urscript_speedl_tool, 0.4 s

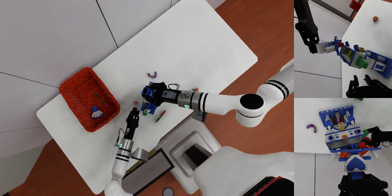R 1 553 74, -81 55 21, -36 -18 -91, 30. L -54 699 0, 24 33 91, 32 86 -40, 26. Camera 825, 0 100 9, 100 0 0

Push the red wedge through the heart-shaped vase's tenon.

speedl(in_tool([0.019, -0.002, 0.019, 0.10, 0.00, -0.36]), a=5) # right
rq_move(255) # right
speedl(in_tool([0.000, 0.000, 0.001, 0.00, 0.00, 0.00]), a=5) # left
rq_move(141) # left
